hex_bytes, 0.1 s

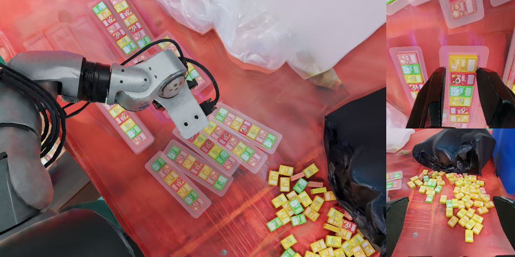R 73 762 -127, 72 32 61, 65 -2 -76, 82. L -43 878 224, -1 100 -1, -83 -1 -56, 29. Camera 933, 0 98 19, 100 0 0

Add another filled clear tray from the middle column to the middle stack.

80080080080080080000082589B7FA8088067E1FFF
